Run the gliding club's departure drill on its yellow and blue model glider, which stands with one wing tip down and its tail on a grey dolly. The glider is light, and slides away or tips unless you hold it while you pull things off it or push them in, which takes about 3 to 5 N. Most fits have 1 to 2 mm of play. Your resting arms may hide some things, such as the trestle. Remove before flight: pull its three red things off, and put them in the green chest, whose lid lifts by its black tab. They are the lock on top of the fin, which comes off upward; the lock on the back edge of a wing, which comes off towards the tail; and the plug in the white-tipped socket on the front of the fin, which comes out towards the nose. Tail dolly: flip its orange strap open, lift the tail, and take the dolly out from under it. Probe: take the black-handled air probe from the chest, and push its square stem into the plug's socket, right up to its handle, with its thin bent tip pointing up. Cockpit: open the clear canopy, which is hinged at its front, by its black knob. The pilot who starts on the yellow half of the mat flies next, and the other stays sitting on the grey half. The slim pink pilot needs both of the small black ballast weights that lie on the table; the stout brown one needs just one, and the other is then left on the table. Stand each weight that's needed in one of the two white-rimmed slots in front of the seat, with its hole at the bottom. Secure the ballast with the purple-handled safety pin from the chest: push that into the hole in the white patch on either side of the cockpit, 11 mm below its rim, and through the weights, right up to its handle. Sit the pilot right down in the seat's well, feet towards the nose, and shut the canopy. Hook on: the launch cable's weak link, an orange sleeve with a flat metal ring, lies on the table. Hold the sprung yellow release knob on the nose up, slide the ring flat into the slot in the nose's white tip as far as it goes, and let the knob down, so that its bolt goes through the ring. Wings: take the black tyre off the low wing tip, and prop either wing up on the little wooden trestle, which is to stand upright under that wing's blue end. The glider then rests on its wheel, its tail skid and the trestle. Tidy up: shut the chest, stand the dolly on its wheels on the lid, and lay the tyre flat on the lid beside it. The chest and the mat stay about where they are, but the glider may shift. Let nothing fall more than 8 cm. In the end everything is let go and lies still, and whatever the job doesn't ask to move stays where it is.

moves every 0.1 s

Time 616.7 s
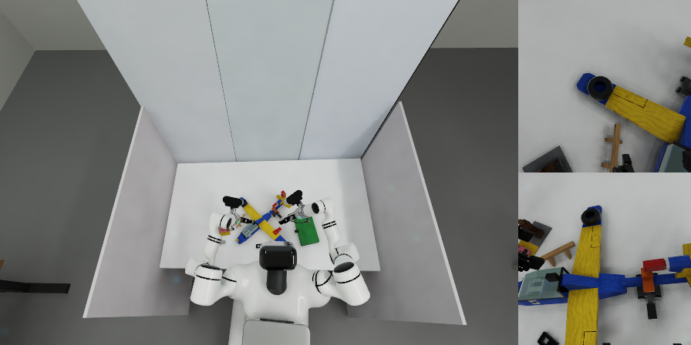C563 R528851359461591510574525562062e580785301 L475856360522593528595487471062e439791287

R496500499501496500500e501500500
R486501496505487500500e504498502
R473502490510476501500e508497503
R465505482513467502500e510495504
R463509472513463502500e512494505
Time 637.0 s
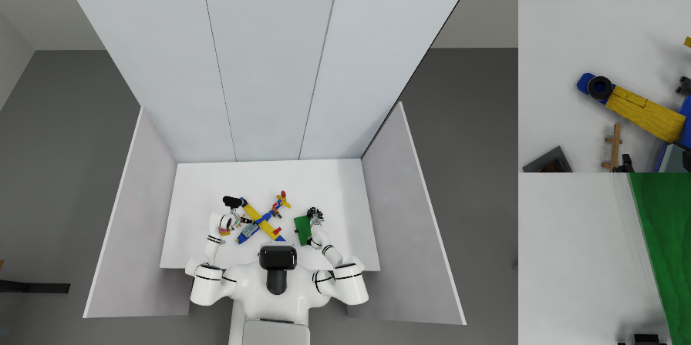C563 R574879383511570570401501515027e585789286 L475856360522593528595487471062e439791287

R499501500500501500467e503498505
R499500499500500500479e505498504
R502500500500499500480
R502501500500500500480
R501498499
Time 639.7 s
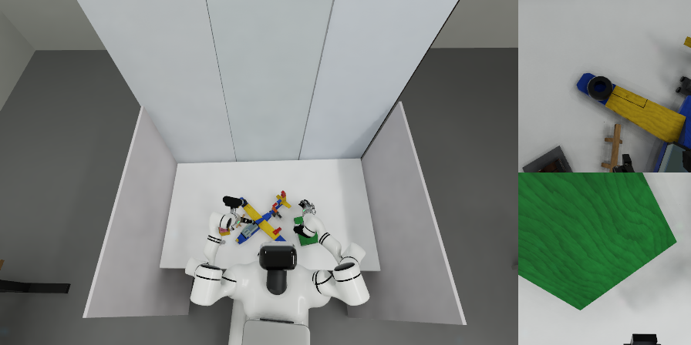C563 R558864390507576565414472543021e586784298 L475856360522593528595487471062e439791287

R438472499492513522490e487490529
R432471490489511522490e485488528
R429470480487507520490e484487527
R429470471486504518490e484487524
R435471465486501515490e484487521
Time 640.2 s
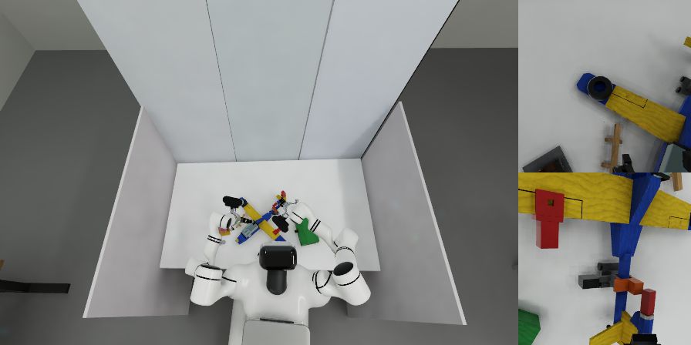C563 R525850381487588547436457564021e580778311 L475856360522593528595487471062e439791287

R445473463487499511490e485488518
R456477465488498508490e486489515
R468482472491498505490e489492511
R481489482495499503490e494495506
R491496492e498498502
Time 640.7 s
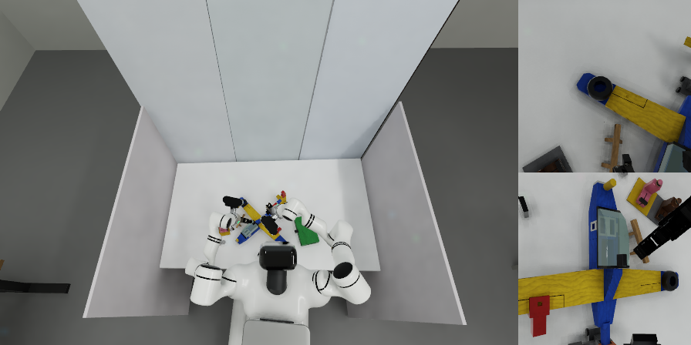C563 R508841367477592532440460569021e575774317 L475856360522593528595487471062e439791287

R498500497
R499500499
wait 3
R498505494498499501490e501501499
R491517481493499504490e502505495
R483531463486500509490e504510489
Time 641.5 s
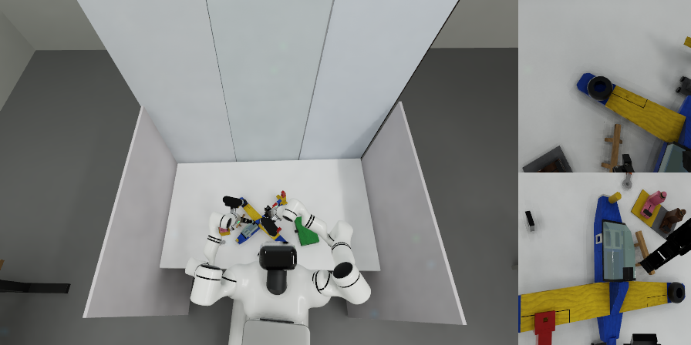C563 R505845362472593526440463571021e575775316 L475856360522593528595487471062e439791287

R475540447480502513490e505514484
R469541438477505517490e505516480
R466536438476509519490e505518476
R467531444476514520490e504518474
R469526454477519519490e503516473
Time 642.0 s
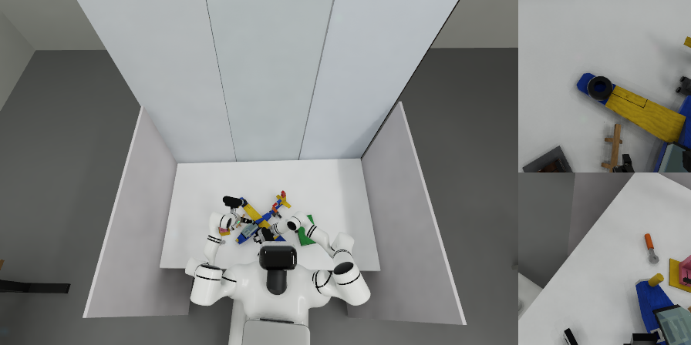C563 R489863333445583496462479590021e578782306 L475856360522593528595487471062e439791287

R475522467480523516490e502515474
R482520480483524513490e501512475
R491519489486522509490e499510479
R497517495490518506490e499507484
R498510497495510503490e499504490
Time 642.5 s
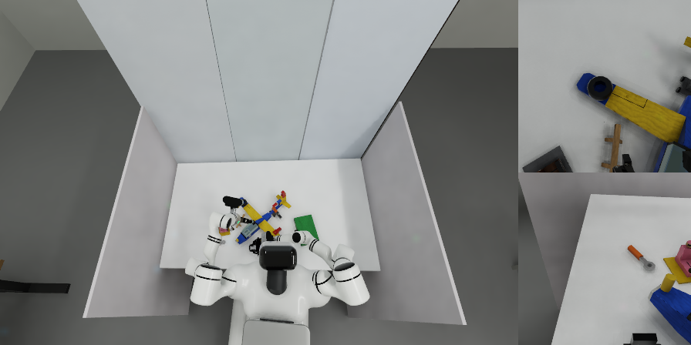C563 R484873326430572500498499600021e578788296 L475856360522593528595487471062e439791287

R499504499498504501490e499502495
R498500500
hold
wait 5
R500502500
R500504500
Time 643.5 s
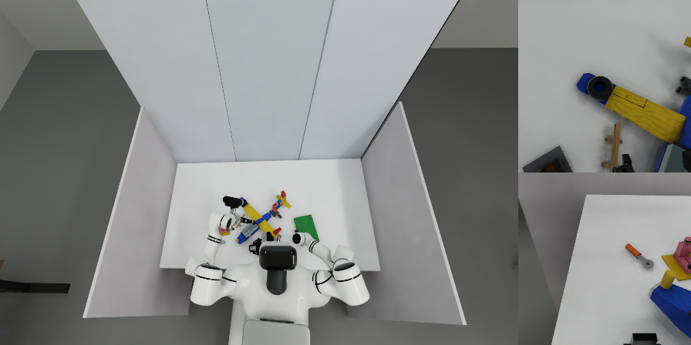C563 R483874325430571500500500600021e578788295 L475856360522593528595487471062e439791287

R500507500499501499490
R500508500
R499506500e498497508
R499505500e499497509
R501503502
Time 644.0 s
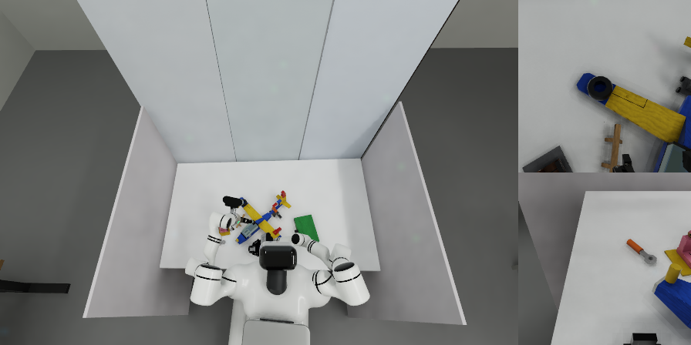C563 R483877325430571500501501600021e576788296 L475856360522593528595487471062e439791287

R502502502
R501501500500499499514
R501501500500499499514
R501501500501499500511
hold
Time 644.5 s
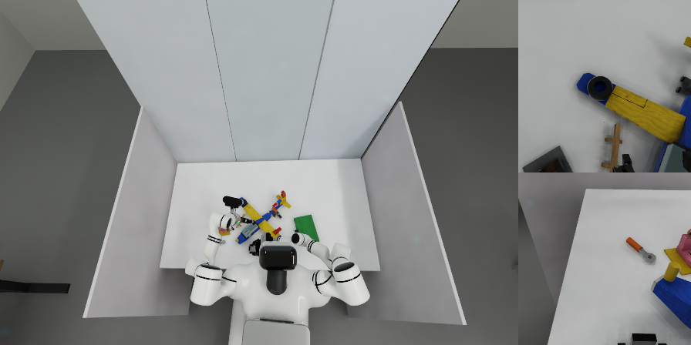C563 R483878325430572500500500600033e576788297 L475856360522593528595487471062e439791287

hold
hold
hold
R502498500
R504496500
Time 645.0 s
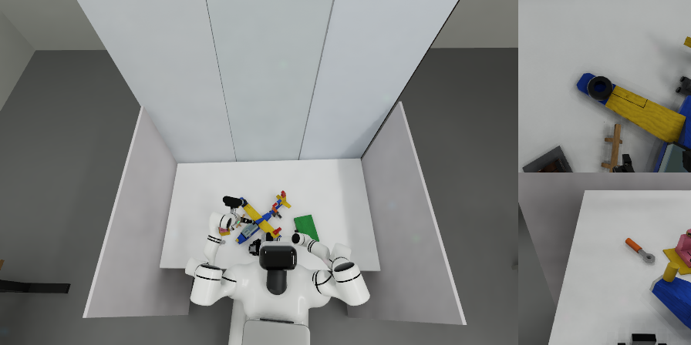C563 R483877325430571500501500600033e577787297 L475856360522593528595487471062e439791287

R508494500
R510494500e516494508
R509493501501500499506e515492510
R507491504501500499506
R504490503501499500514
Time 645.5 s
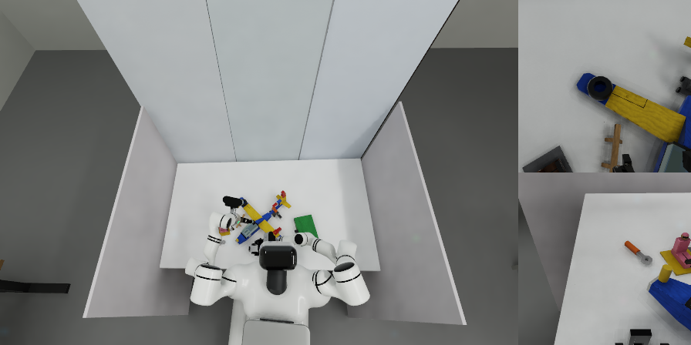C563 R486873325430572500502501600039e583785299 L475856360522593528595487471062e439791287

R503490501501499500512
R502490500501499499517
R501490502501499499512
R501493503502499500509
R502496501
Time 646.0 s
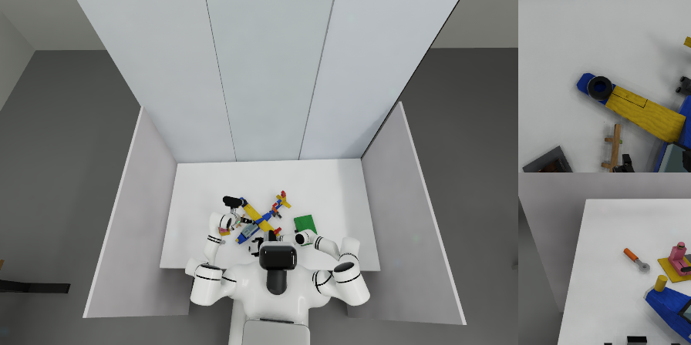C563 R486868325430572500501501600059e586783302 L475856360522593528595487471062e439791287

hold
hold
hold
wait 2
R498498500e499500500
R493491499499500501500e498502498
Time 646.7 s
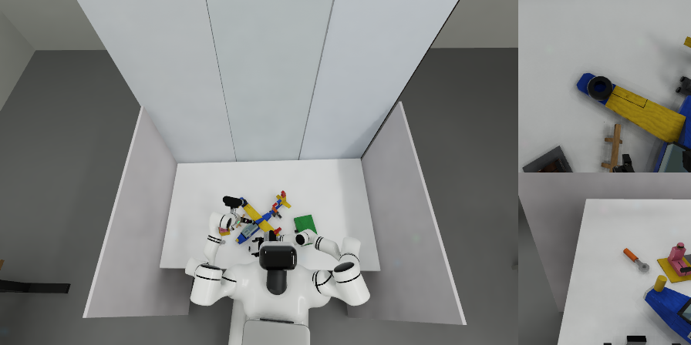C563 R487867325430572500501500600060e586783301 L475856360522593528595487471062e439791287

R487482499497500502500e496504495
R484474501497501503500e494506493
R486470506498502502500e493507491
R493471515498505499500e491508489
R503473526499508497500e489508488
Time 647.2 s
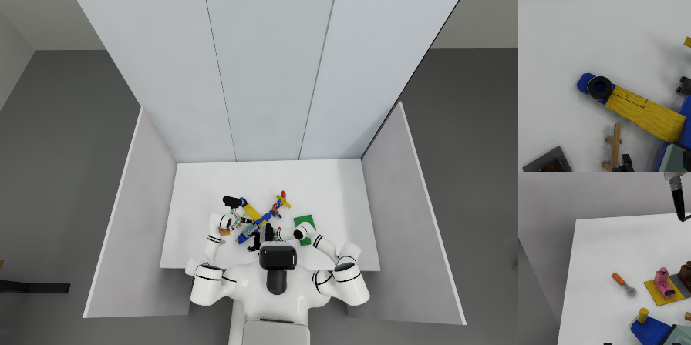C563 R482854331430571502508505600060e584786297 L475856360522593528595487471062e439791287

R515476535500512495500e489508487
R529481542499518493500e490507487
R541485545499521491500e490507488
R550489543498523490500e489506489
R553491537497524492500e490505490
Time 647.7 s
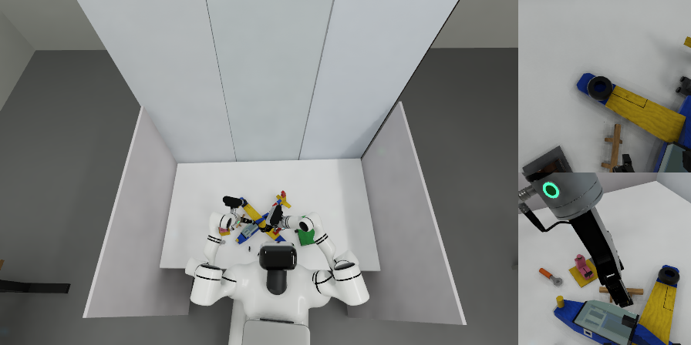C563 R503845354446581524544503590060e579789292 L475856360522593528595487471062e439791287

R551494528497522493500e492504491
R542496519498518495500e494503493
R524498509498511497500e496502495
R508500502499504499500e497501498
hold
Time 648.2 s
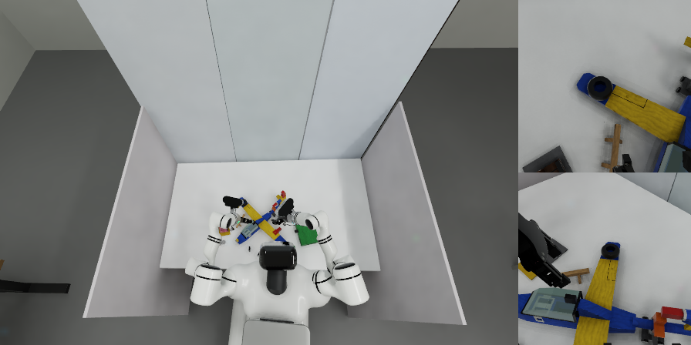C563 R518844361458585532563502577060e577790289 L475856360522593528595487471062e439791287

R498499499
hold
hold
R500502498500501500500e501500499
R503508495500503498500e504500497
R507516490500505495500e509500494
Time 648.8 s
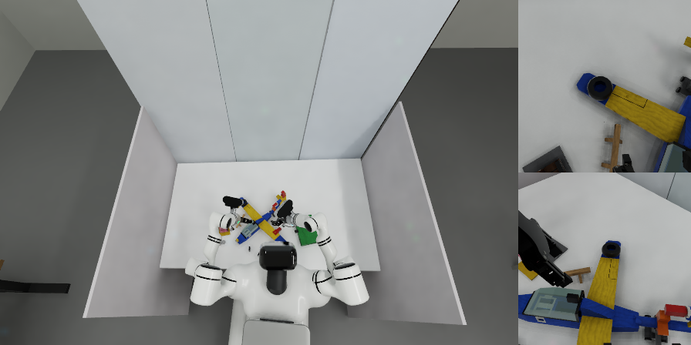C563 R517846359460585533566502575060e578790287 L475856360522593528595487471062e439791287

R509521485500506494500e513500491
R507522479500506495500e516499488
R504522474501506496500e517499486
R500520470501505498500e517498485
R497516469500503500500e515498485
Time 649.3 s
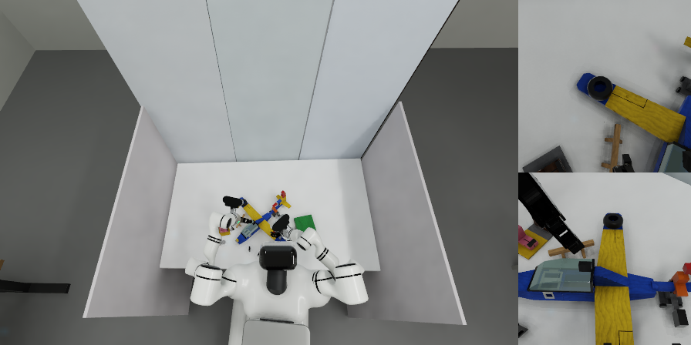C563 R517856346468587537574498568060e585790282 L475856360522593528595487471062e439791287

R497512473500502501500e512498488
R498507482e508498492
R501503493e504499497
hold
hold
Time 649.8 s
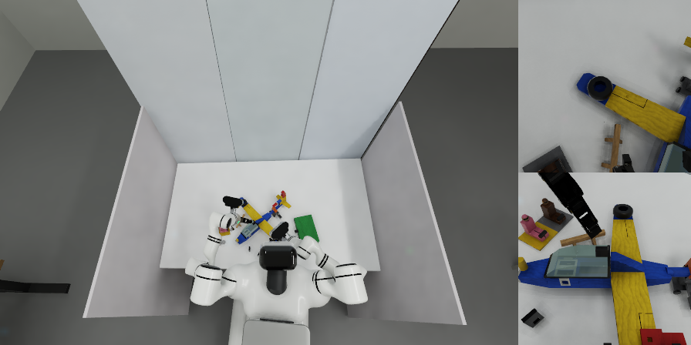C563 R516859340468587537574499567060e588789279 L475856360522593528595487471062e439791287

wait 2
R499501502
R497502504
R494503506
R491502508e500497518
R490502508e501496521
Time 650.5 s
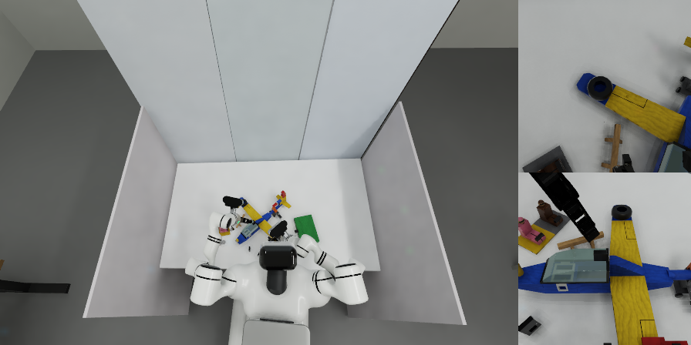C563 R514860342468587537575499566060e587789283 L475856360522593528595487471062e439791287

R492502509
R495502505
R494501504
R493502506e500496514
R493501505e501495516
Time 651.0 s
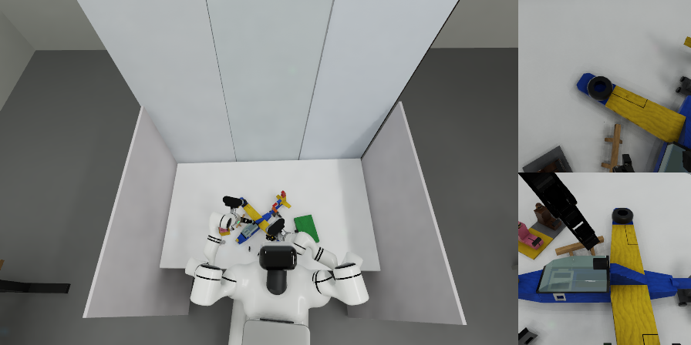C563 R511861345468587537575499566060e586788288 L475856360522593528595487471062e439791287

R496502505
R497504505
R496504504
R495502502e501496510
R495502501e502495511
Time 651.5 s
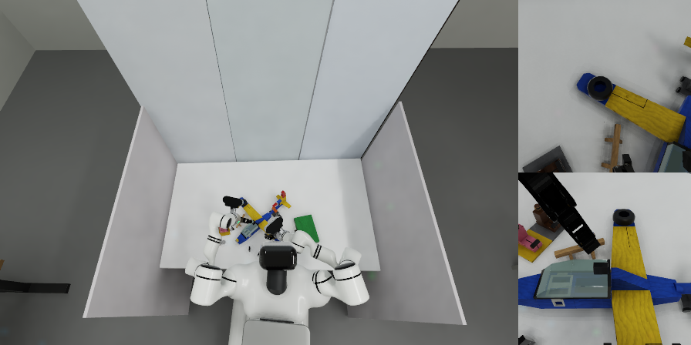C563 R510863347468587537575499566060e585787292 L475856360522593528595487471062e439791287

R498503503
R499504503
R498504501
R498503501
R497501500e502496509
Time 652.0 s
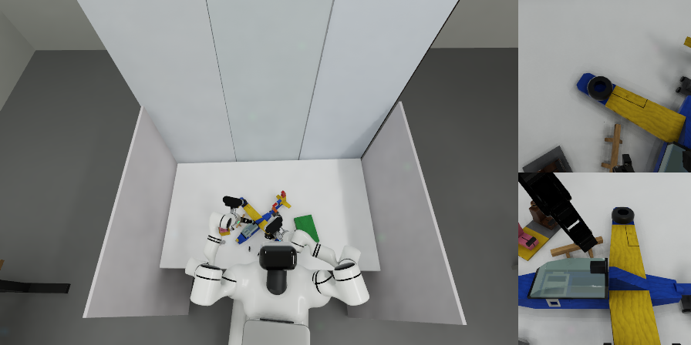C563 R510865348468587537575499566060e585786294 L475856360522593528595487471062e439791287

R497501500e502495510
R499502503
R499503502
R498503501
R497502500
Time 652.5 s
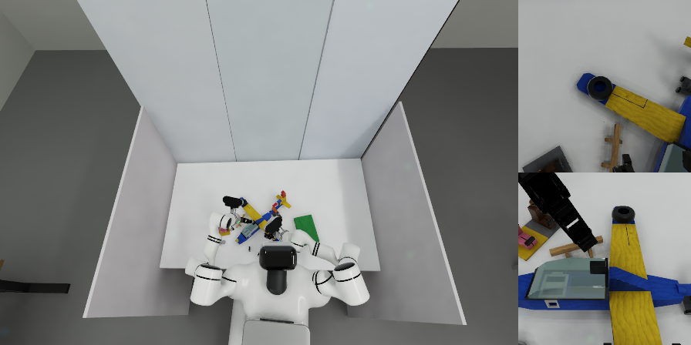C563 R509866349468587538575498566060e585785297 L475856360522593528595487471062e439791287

R497502500e501496508
R497502501e501496509
R499502503
R499502502
R498502501
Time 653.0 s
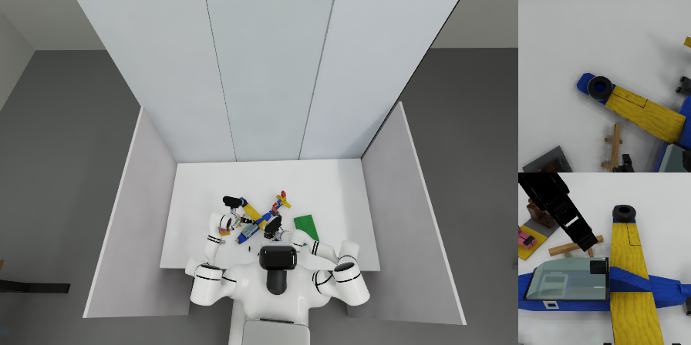C563 R509867349468587538575498566060e585785299 L475856360522593528595487471062e439791287

R497501500
R498500500499499501460e501497506
R498500500499499501460e502497506
R501500501500500500460
R500500500500500500460
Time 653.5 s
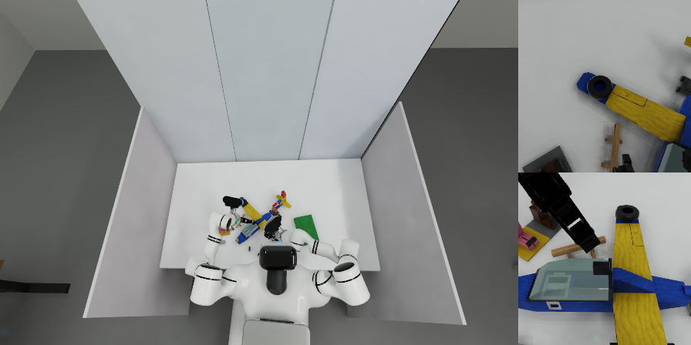C563 R508867349467587537574500567048e585784300 L475856360522593528595487471062e439791288

R500500500500500500460
R500500500500500500460
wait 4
L500501500499502501500e501499504
L500504500496508504500e504496516
L501505500492514507500e509492530
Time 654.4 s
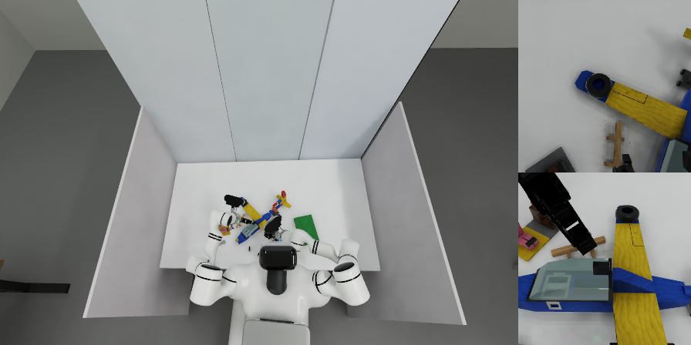C563 R508867349467587537574500567048e585784300 L474857360520595523593490464062e440790292

L505502498488520508500e515487541
L511496495486524507500e520483545
L516490491486525504500e522480542
L519486487487524502500e523479536
L518485486488519501500e520481528
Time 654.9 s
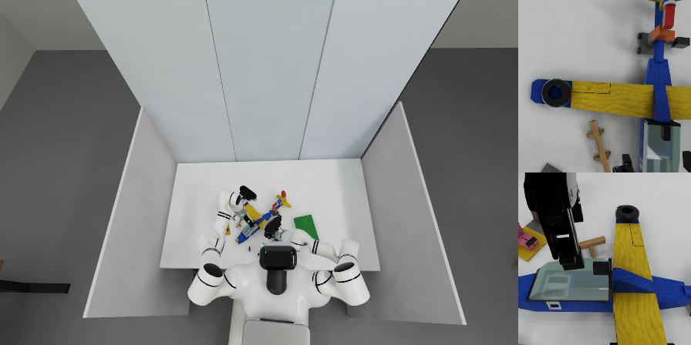C563 R508867349467587537574500567048e585784300 L479854356514599493571485431062e449782311

L513488490492512500500e514487518
L506494496497505500500e506495507
L502499498
hold
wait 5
L502502501500500500495
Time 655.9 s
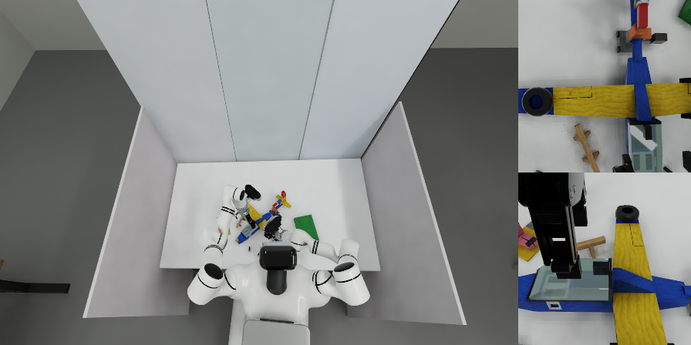C563 R508867349467587537574500567048e585784300 L482852354513598487566482427061e452779315

L503504502500500500495
L505506504500501500490
L505507504500501500490
L504504503500500500492e496496504
L504504503500500500490e495495505
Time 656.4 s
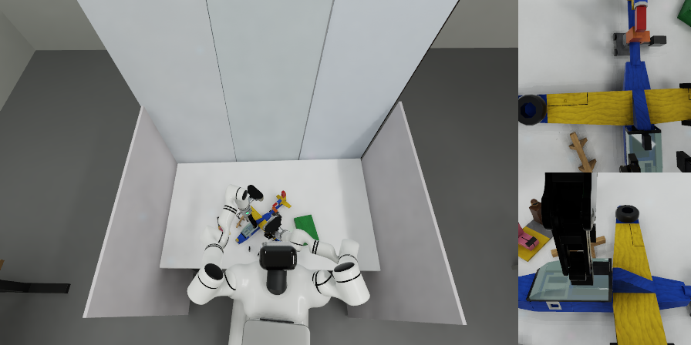C563 R508867349467587537574500567048e585784300 L485855355513598486565481427047e453778316

L502504505501500500490
L503505505501500500493
L503505504500500500490
L504504503500500501490
L504503503500500500493
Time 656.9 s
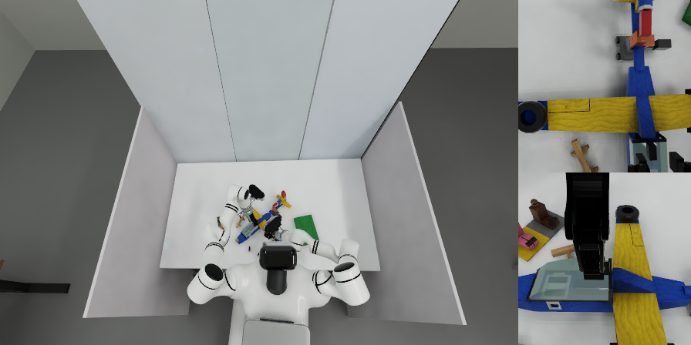C563 R508867349467587537574500567048e585784300 L486857356512598486565481427030e454776318

L503503503e497496504
L501502502e495496503
L500502503501500501495
L500503502501500501495
L501503502
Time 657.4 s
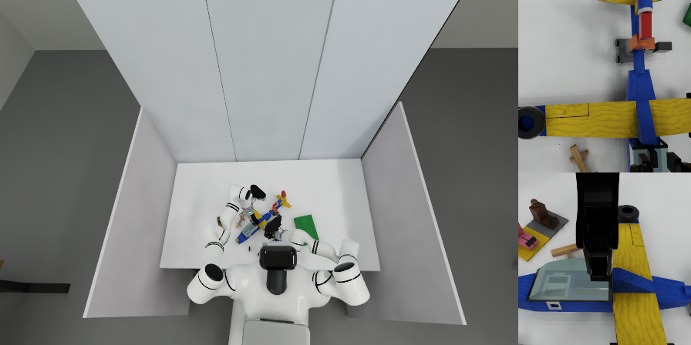C563 R508867349467587537574500567048e585784300 L487859357512598486565481426025e454775319

L500503502
L500503502
L501503501e496496503
L501503501e495496503
L499503502
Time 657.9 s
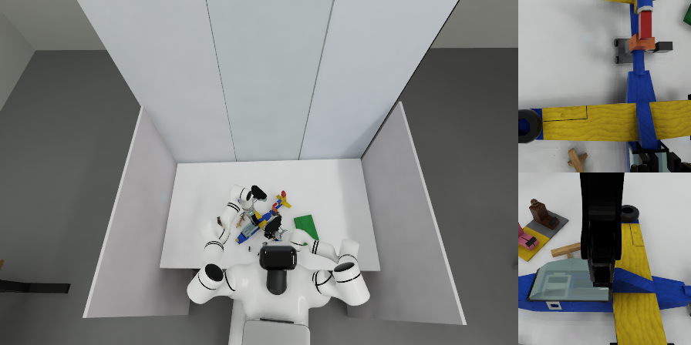C563 R508867349467587537574500567048e585784300 L488860357512598486565482426025e454774320

L498503502
L499503501
L500503501
L500502500
L500501500
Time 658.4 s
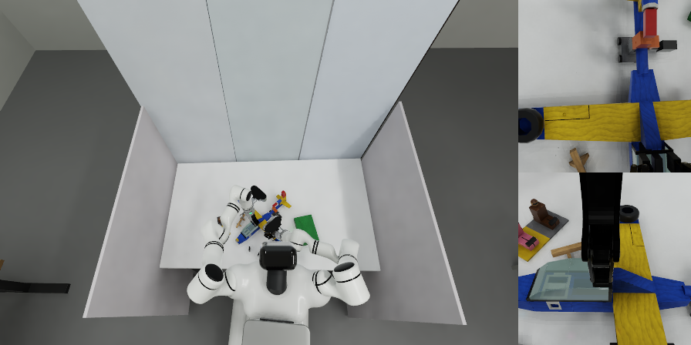C563 R508867349467587537574500567048e585784300 L488862357512598486565482426025e454774320

L500501501500500500495
L500501501500500500495
L500500501500500499490
L501500501500500499490
L500500501500499500491
